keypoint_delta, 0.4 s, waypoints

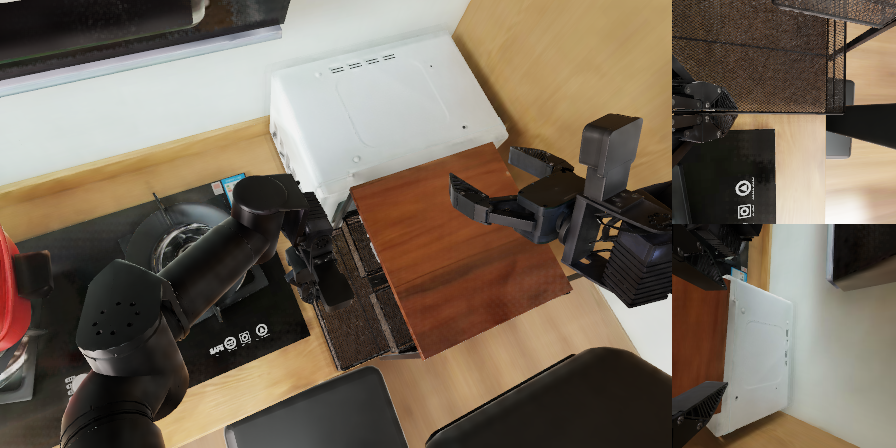R 275 500 299, -37 59 72, 89 0 46, 103. L 84 869 176, 11 95 -29, -92 -1 -38, 3. Camera 906, 14 92 36, 99 -15 0

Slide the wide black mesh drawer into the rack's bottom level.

L506500502474500488530500511
